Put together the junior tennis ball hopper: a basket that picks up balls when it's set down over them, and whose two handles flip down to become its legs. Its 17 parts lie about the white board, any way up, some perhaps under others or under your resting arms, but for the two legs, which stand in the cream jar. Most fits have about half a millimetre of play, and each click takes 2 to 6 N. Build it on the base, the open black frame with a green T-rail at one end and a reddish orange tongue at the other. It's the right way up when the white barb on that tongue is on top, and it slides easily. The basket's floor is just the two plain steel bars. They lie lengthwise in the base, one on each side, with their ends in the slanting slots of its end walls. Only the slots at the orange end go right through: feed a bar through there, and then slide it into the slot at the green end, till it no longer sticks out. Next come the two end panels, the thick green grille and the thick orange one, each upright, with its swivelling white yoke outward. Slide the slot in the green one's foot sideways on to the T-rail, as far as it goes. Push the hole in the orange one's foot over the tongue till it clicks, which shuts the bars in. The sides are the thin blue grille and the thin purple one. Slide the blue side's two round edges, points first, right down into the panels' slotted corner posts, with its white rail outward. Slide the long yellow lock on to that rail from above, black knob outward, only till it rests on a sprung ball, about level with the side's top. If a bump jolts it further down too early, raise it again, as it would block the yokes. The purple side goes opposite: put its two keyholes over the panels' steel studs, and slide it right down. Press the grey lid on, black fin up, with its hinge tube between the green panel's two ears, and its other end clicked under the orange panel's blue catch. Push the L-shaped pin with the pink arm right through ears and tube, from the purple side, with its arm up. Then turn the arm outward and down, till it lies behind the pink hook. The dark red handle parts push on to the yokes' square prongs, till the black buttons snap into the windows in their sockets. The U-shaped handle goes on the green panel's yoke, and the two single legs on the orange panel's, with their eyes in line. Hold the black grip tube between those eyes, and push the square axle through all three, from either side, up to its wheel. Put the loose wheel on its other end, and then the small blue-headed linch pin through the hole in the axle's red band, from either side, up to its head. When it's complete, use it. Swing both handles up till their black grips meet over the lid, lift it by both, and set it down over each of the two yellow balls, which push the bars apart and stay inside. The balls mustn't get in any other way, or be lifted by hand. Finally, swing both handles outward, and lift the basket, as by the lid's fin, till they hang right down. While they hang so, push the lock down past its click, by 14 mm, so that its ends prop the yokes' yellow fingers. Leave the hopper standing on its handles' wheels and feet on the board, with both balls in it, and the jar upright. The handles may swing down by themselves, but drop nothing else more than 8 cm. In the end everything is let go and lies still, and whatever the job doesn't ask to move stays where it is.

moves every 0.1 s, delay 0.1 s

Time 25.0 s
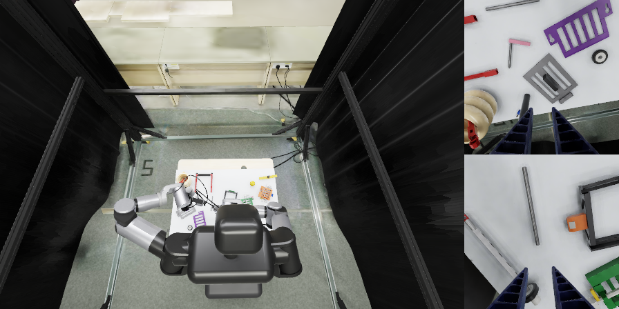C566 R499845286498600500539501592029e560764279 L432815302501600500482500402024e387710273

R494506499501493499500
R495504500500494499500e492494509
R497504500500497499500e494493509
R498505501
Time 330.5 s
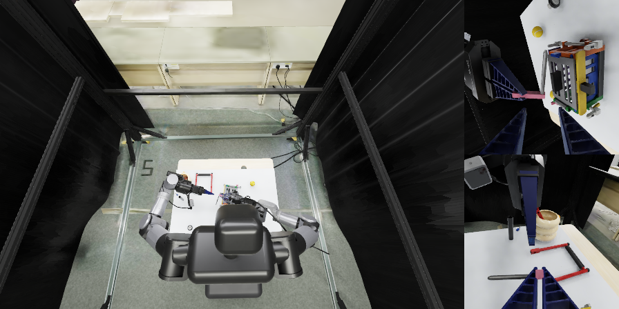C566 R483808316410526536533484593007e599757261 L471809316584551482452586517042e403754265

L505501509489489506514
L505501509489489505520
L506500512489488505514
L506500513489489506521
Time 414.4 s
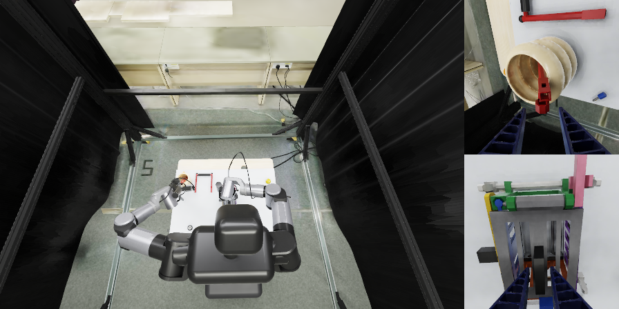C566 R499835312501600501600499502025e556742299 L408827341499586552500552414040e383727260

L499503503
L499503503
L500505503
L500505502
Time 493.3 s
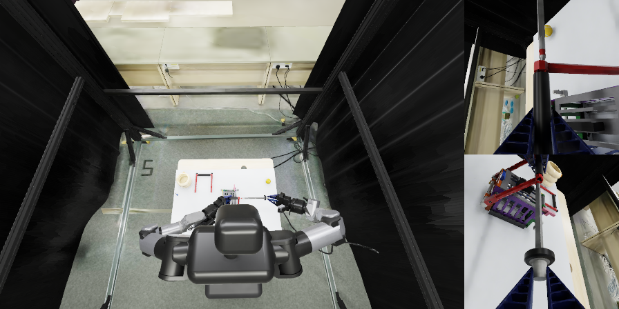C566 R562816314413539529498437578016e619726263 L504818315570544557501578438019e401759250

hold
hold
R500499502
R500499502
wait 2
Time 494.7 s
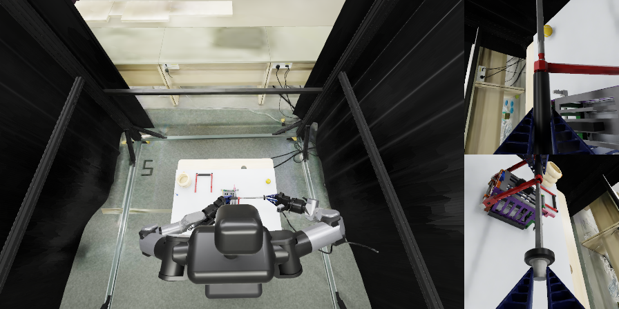C566 R560816314413539529498437578016e618726263 L504818315570544557501578438019e401759250

R497499501
R496499501
R496499501
R496500501
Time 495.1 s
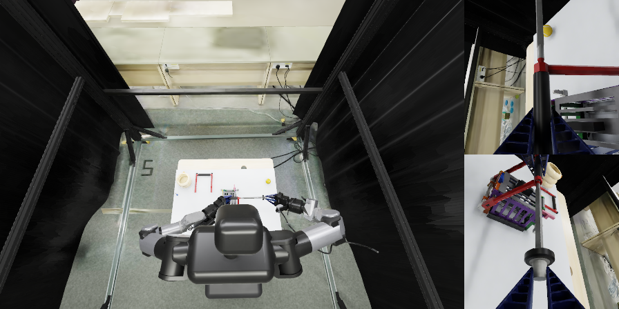C566 R559816314412539529498437578016e618726263 L503818315570544557501578438019e401759250

R496500501
R495500501
R494499501
R494499501
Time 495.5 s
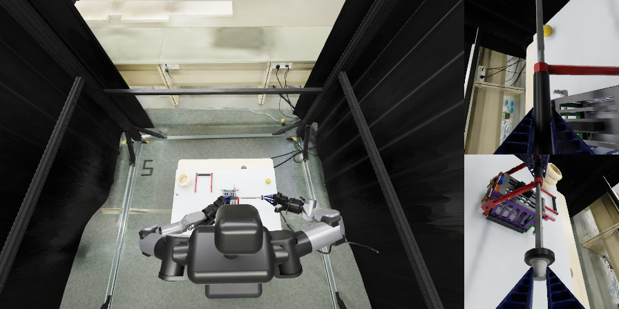C566 R557816314413539529498437578016e618726263 L503818315570544557501578438019e401759250

R494499501
R495499501
R495499501
R495500501
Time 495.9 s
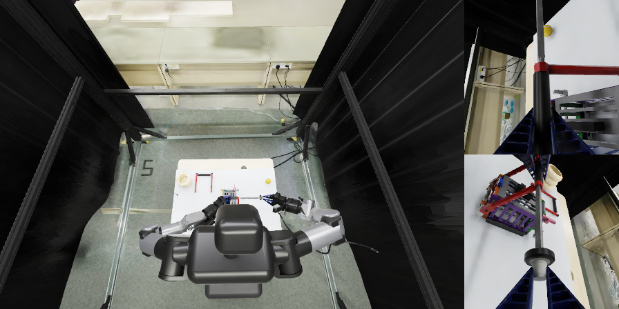C566 R554816314412539529498437578016e618726263 L503818315570544557501578438019e401759250

R494500501
R494499501
R493499501
R494500501
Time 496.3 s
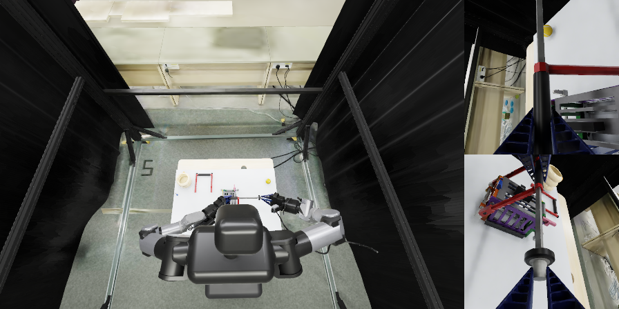C566 R552816314413539529498437578016e618726263 L503818315570544557501578438019e401759250

R495500501
R496499501
R498499501
hold
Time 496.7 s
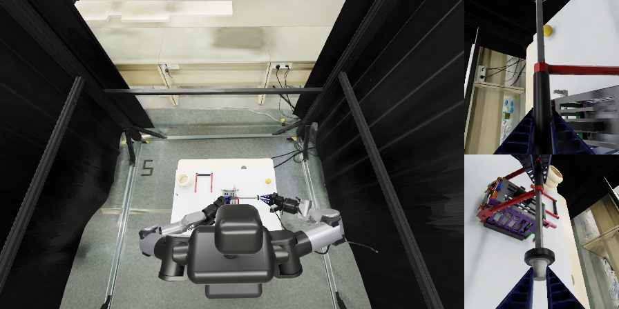C566 R550816314413539529498437578016e618726264 L503818315570544557501578438019e401759250

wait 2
R497500501
R495500501
R492499500
R490499500
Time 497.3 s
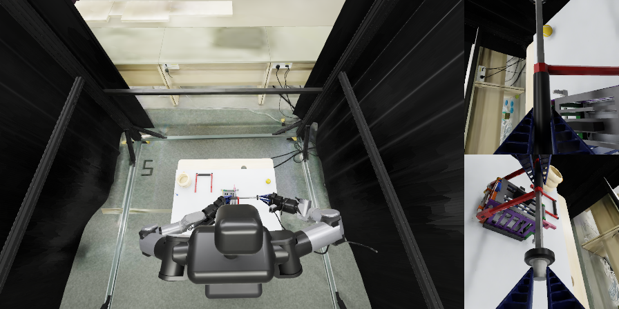C566 R549816314413539529498437578016e618726264 L503818315570544557501578438019e401759250

R490499500
R490500500
R490500500
R491499500
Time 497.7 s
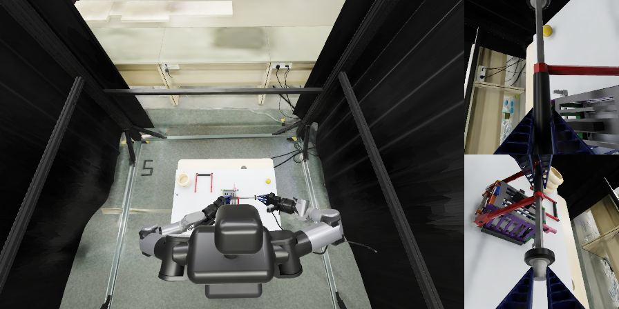C566 R545816314413539529498437578016e618727264 L503818315570544557501578438019e401759250

R491499499
R490500499
R490500499
R490500500
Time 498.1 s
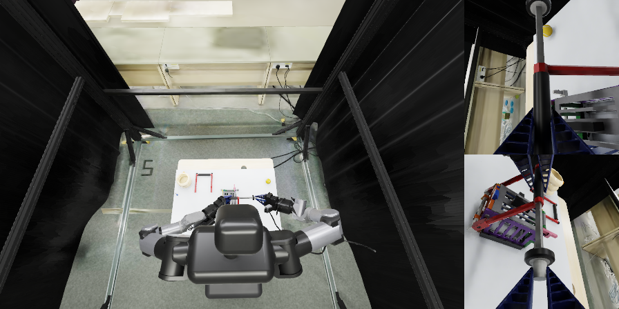C566 R542816314413539529498437577016e618727264 L503818315570544557501578438019e401759250

R490500500
R490499499
R491499499
R490500499
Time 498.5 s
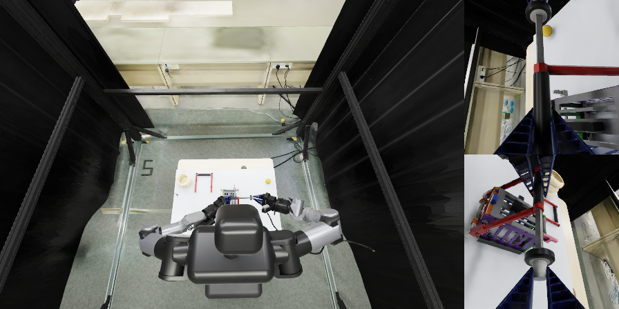C566 R538816314413539529497437577016e617728264 L503818315570544557501578438019e401759250

R490500499
R491500499
R492500499
R492500499499501500490
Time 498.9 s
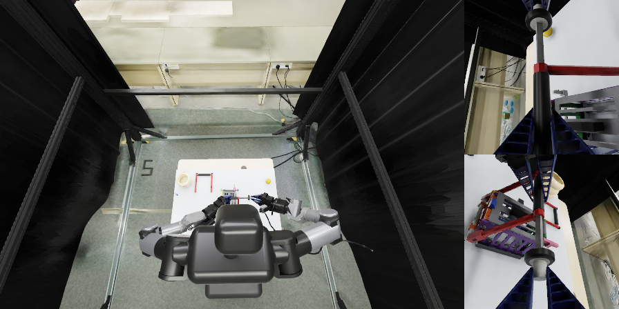C566 R534816314413539529498437577016e617729264 L504818315570544557501578438019e401759250

R493499499
R493499499
R494500499
R496500499
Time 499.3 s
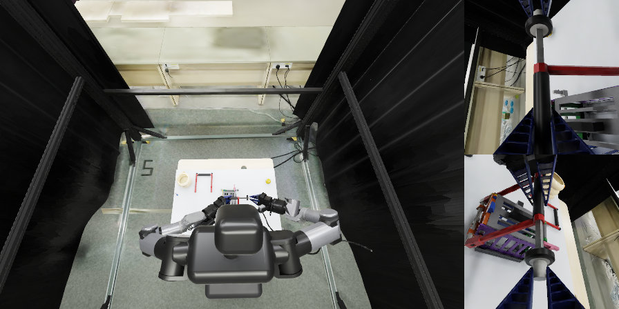C566 R532816313413540530498437578016e617729264 L504818315570544557501578438019e401759250

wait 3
L499501500
L498501500
L497501501
L498501501
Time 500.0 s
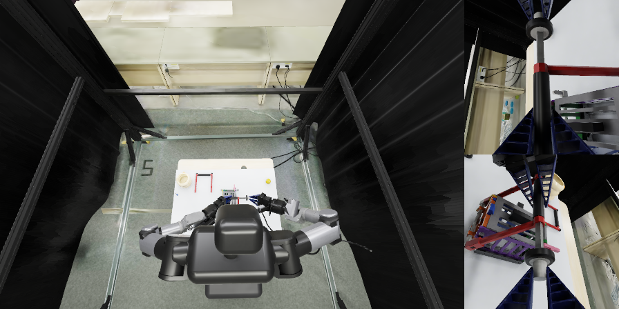C566 R531816313413539530498437578016e617730264 L504818315570544556501578438019e401759250

L498501501
L498501501
L498501501
L498501500
L498501500
hold
hold
hold
L499501501
L499501501
L499501501
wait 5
R498500500
R497500500
R496500500
R495499500
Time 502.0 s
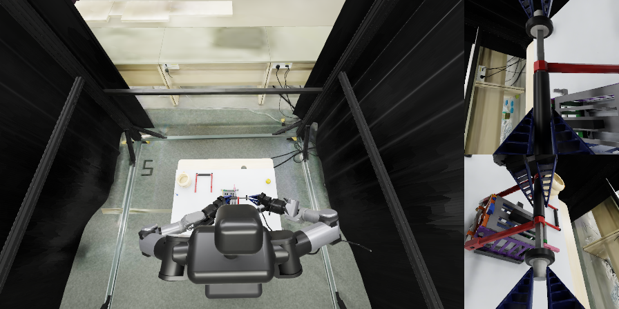C566 R531816313413540530498437578016e617730264 L503818316570544557501578438019e400758250

R495499499
R495500499
R494500499
R494500499499500500490
